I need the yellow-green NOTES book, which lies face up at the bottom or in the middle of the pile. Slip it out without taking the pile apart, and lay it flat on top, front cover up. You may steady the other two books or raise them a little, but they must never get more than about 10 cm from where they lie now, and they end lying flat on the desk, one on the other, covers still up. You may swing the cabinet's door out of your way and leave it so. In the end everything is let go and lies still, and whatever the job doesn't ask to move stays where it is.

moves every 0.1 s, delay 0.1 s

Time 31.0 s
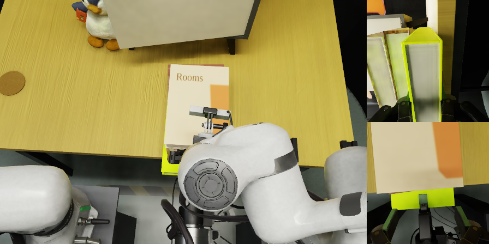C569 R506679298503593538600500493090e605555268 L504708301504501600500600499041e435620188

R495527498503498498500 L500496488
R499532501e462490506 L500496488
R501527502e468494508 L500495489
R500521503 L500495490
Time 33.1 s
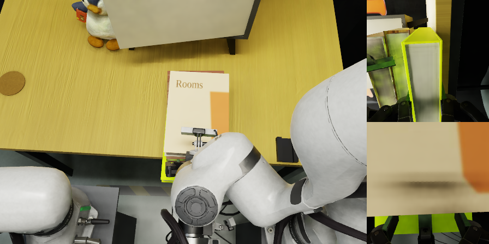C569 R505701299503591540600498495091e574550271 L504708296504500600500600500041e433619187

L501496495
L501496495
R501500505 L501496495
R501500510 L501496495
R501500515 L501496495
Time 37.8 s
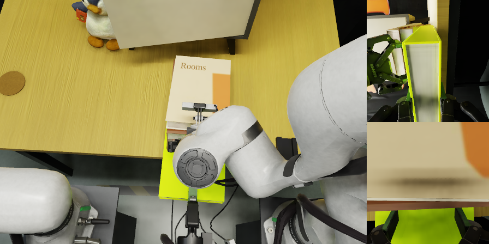C569 R506700314503591540600498495091e571550272 L503706282503500600501600500041e428615187

L500501486
L500501486
L500501486
L500500486
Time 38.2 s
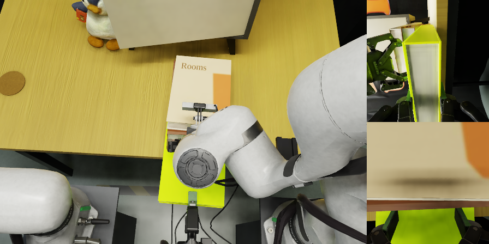C569 R506700314503591540600498495091e571550272 L502706279503500600501600500041e427614187

L500500485
L500501486e493502499
L500501486e493502499
L500501486
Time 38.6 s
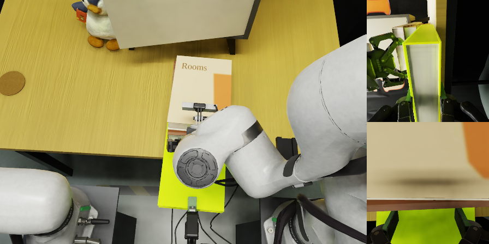C569 R506700314503591540600498495091e571550272 L502706275503500600501600500041e426614187

L501501486
L501501487
L501501487
L500501486
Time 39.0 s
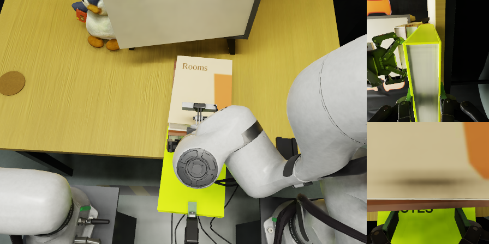C569 R506700314503591540600498495091e571550272 L502706272503500600501600500041e425614187

L500500486
L500500486
L500500487
L500501487
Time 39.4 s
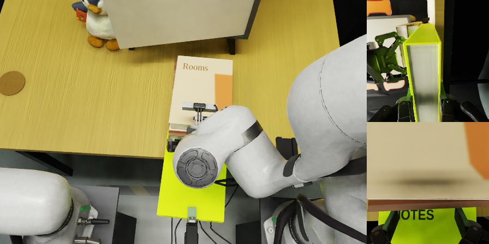C569 R506700314504591540600498495091e571550272 L502706269503500600501600500041e424614187

L500501486
L500501486
L500500486
L500500487
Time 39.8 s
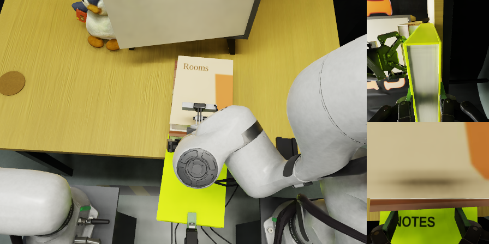C569 R506700314503591540600498495091e571550272 L502706265503500600501600500041e424614187

L500500488
L500500490
L500501490
L500501489
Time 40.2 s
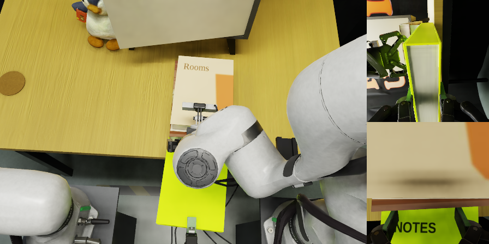C569 R506700314503591540600498495091e571550272 L502706263503500600501600500041e423614187

L501501489
L501500492
L501500495
L501500495
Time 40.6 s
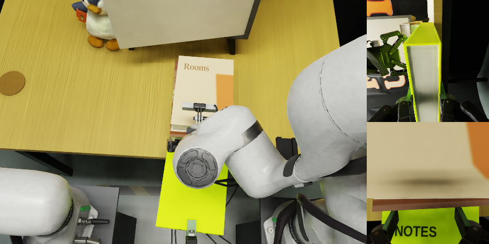C569 R506700314503591540600498495091e571550272 L502706261503500600501600500041e423614187

L501500495
L501500495
L501500495
L501500495
L501500495
L501500493
L501500491
L501500489
L500500487
L500501490
L500501490
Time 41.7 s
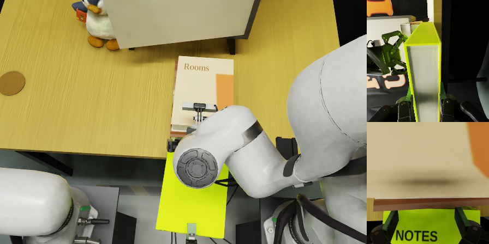C569 R506700314504591540600498495091e571550272 L502706259503500600501600500041e423614187

L501500490
L501500491
L500500495
R499501498
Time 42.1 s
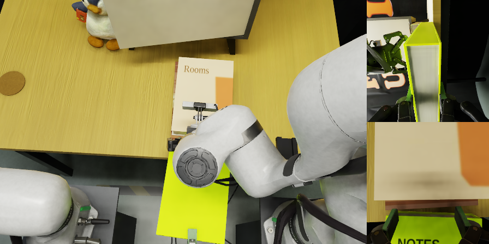C569 R506700314504591541600498495091e571550272 L502706256504500600501600500041e422614187

R499501498
hold
hold
hold
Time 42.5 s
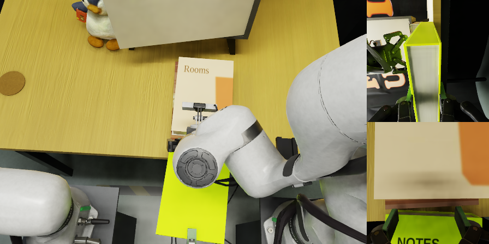C569 R506701314503591540600498495091e572550272 L502706256503500600501600500041e422614187

hold
R500495498
R500489497 L500498500
R501476496 L500490500
R502467495 L500483500
R502457496 L501469500
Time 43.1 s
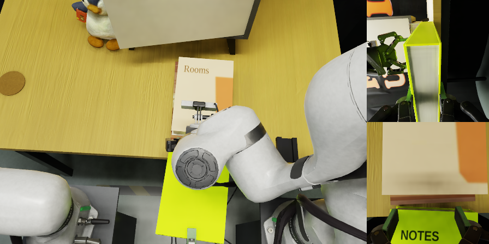C569 R505692313503591541600499495091e585552273 L502704257503501600500600499041e422611187

R503454498 L501462499
R503453499 L500459499
R502455499e549522505 L499461500
R501464499e534518506 L500468501
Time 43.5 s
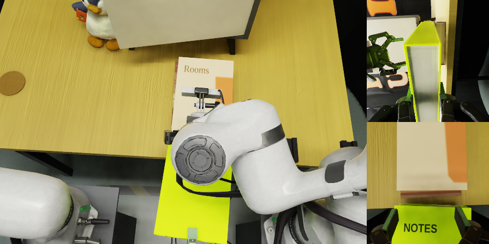C569 R505673312503591541600499495091e607558276 L502690256503501600500600499041e418602190

R501473499 L501475500e487490504
R502486499 L501486499e490498501
R502493500 L501491499
R502498500 L500496500
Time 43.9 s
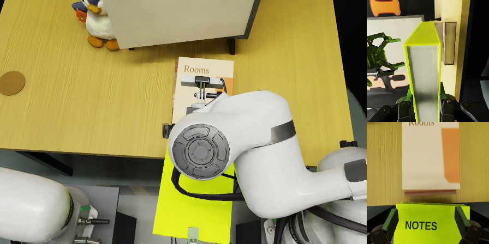C569 R505666312503591541600499495091e614562277 L502684256503501600500600499041e415598191

L501496500
L501496499
L501496499
L501496499
L501498499
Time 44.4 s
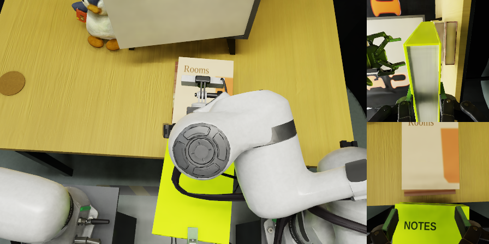C569 R505665312503591540600499495091e614562277 L502683256503500600501600500041e415598191

hold
hold
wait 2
R503499502 L501500504
R506497503 L502500508
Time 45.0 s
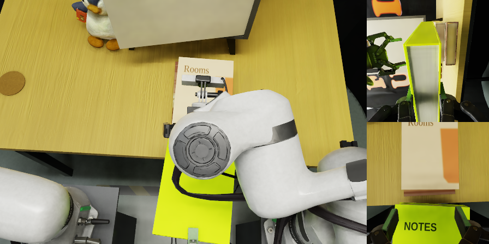C569 R506665312504591540600498495091e616563277 L502683256503500600501600500041e415598191

R514493507 L504500518
R520490510 L505501525
R526487513e539529493 L506501532
R528486514501500501500e539533491 L507502534500499500490
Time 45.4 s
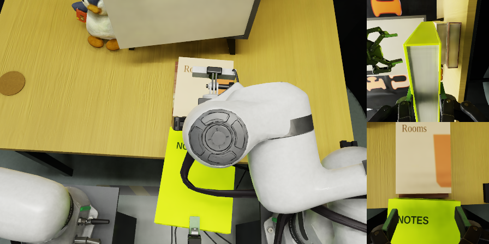C569 R513661316504591540600498495091e626569274 L503683266503500600500600500041e417598191

R528486514 L507502535
R528487515501500501500 L507502535
R528487515502500500500 L507502534e506509497
R528486514 L506501534500500499490e507511496
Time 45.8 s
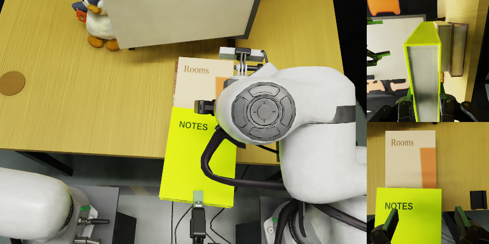C569 R525655323503591542600500494091e639583269 L505683281502500600500600500041e421600191

R528486513e523534486 L507501534
R527486514e521535487 L507502534499499500490
R527487514501499500500 L507502535
R527487515 L507501535
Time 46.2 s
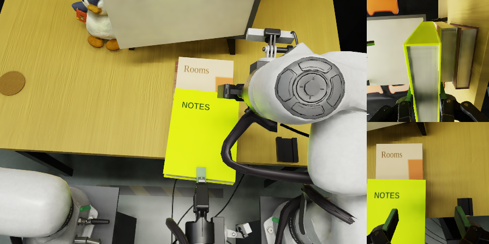C569 R537649329503590543600499495091e648595261 L508683295500500600500600500041e426604190

R528486515501500500500 L506502534500500500490
R528486515 L506502533e515519497
R524488513501500501500 L505504532e516519498
R521490512 L504504531500500499490
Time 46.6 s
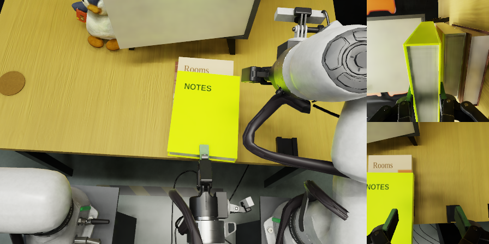C569 R548643335503590544600500494091e651604253 L510684309500500600500600500041e433609190

R515493509e500505484 L502507523
R510495506e497496486 L502508516
R502499503 L501508508
L500508504
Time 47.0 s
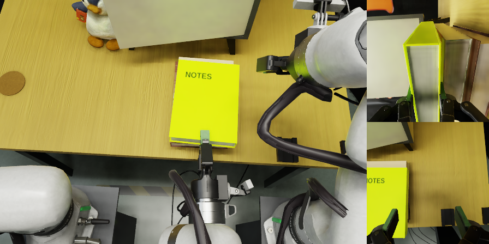C569 R553641337502590544600500494091e652607248 L510686316500499600500600501041e438614190

R498501501 L499507502
Re497493494 L500507502
Re497493494 L500506502
L500506502
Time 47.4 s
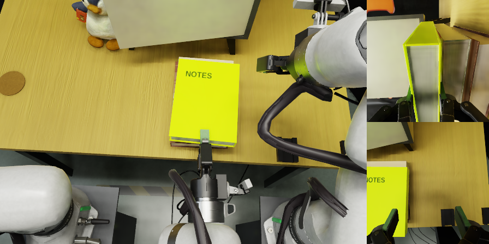C569 R553641338502590544600500494091e652606247 L510687317500498600500600502041e438615190

L500506501498500500519
L499506501498500500519
L499506501498500500519
L499503500499499499513
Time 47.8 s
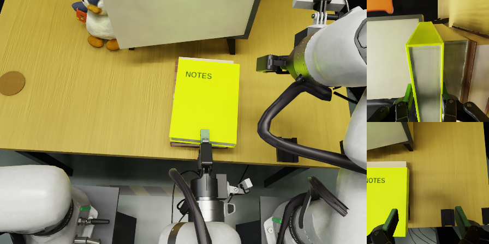C569 R553641338502590544600500494091e651604246 L510687317500499600500600501056e439615190

Re497495493 L500503498
Re497494492 L500502498
L499501489
L499501479
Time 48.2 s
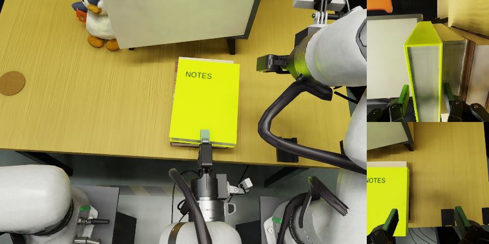C569 R553641338502590544600500494091e651604245 L510688316499500600501600500060e438614190

L499500472
L498499477
L498500484
L499501487
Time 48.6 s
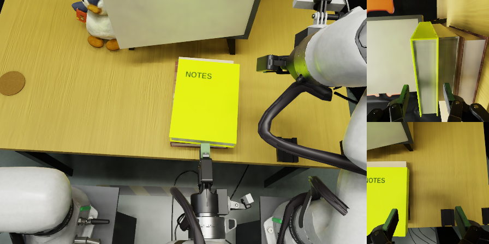C569 R553641338502590544600500495091e650603244 L510688306500500600501600500060e434612189

L500501492
Re497496495 L500501493
Re497496494 L499501493
L499500491
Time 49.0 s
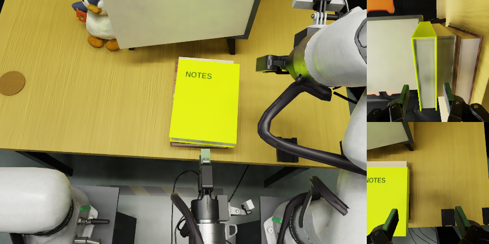C569 R553641338502590544600500494090e650603244 L510688303500500600501600500060e433610189

L499500491
L499500493e495502499
L500501493e495502499
L500500494
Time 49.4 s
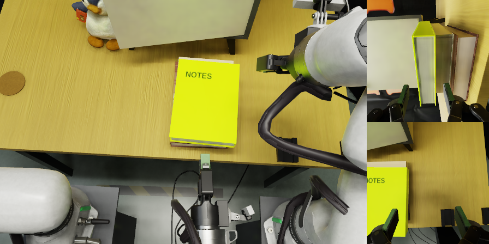C569 R553641338502590544600500494090e650602243 L510688300499500600501600500060e431610189

L501500497
hold
hold
hold
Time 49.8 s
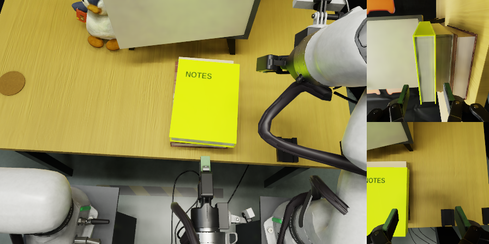C569 R553641338502590544600500494091e650602243 L510688299499500600501600500060e431610189

hold
hold
hold
hold
